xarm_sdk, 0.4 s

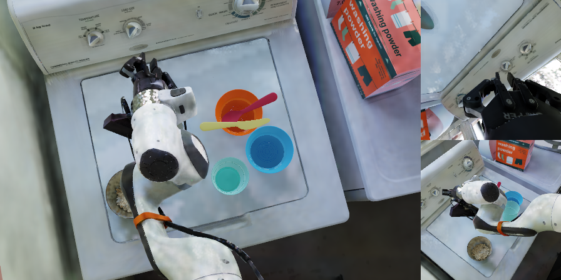R 837 230 155, 78 -1 -63, 45 71 54, 28. Camera 485 161 1155, 14 -3 -99, -22 -98 0
arm.set_servo_cartesian([836.6, 230.3, 155.5, 139.3, 34.0, 122.3])
arm.set_gripper_position(268)

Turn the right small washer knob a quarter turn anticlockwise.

arm.set_servo_cartesian([894.2, 248.3, 135.1, 130.2, 34.3, 115.6])
